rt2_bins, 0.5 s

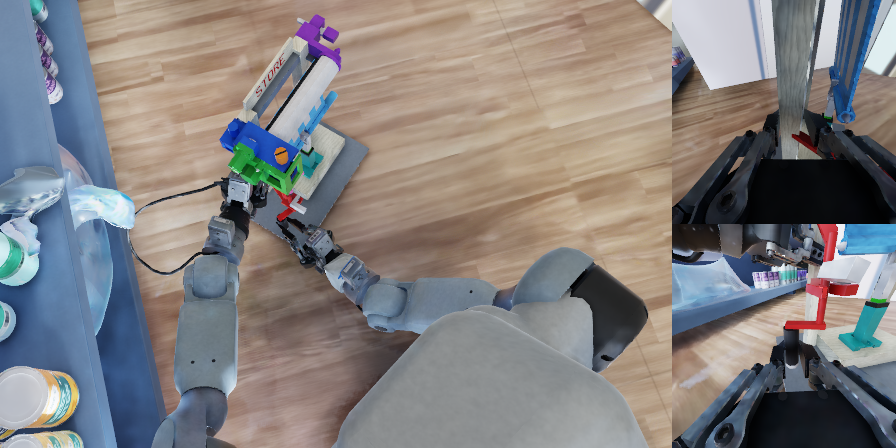R 465 -156 98, 97 3 -24, 4 -100 0, 18. L 577 -209 189, 48 -84 -25, -87 -50 0, 32. Camera 116 44 1433, 19 -20 -96, -72 -69 0

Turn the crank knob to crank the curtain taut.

0 120 124 128 128 128 129 255 128 128 128 128 128 128 255
